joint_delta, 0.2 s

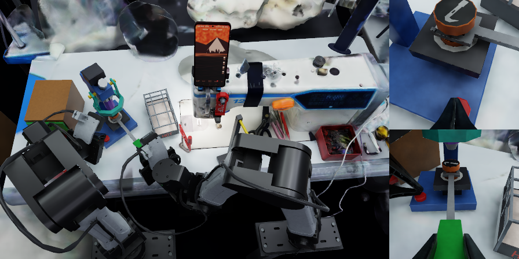R joints 69 114 38 57 31 10, 247 177 80, 78 56 -27, 59 -81 0, 22. L joints 38 95 38 -10 46 60, 311 303 42, 66 -39 -64, -52 -86 -1, 0. Camera -105 65 826, 47 -4 -88, -8 -100 0

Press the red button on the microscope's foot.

R500500500500500500478 L500516489518498501500
